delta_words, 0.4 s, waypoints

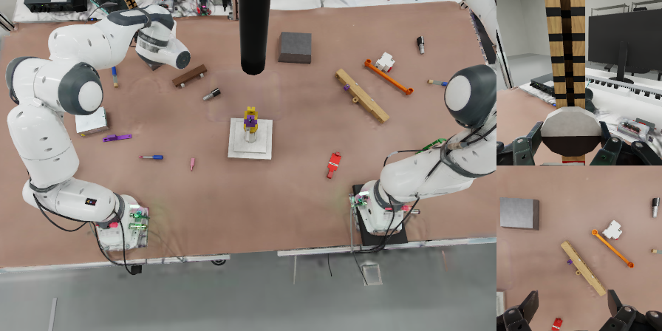R 499 706 779, 0 100 -1, 100 0 2, 83. L -450 926 906, -63 25 74, 76 0 65, 68. Camera 1164, 0 96 29, 100 0 0

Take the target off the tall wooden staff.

L up 58 tipaway 0 close 40
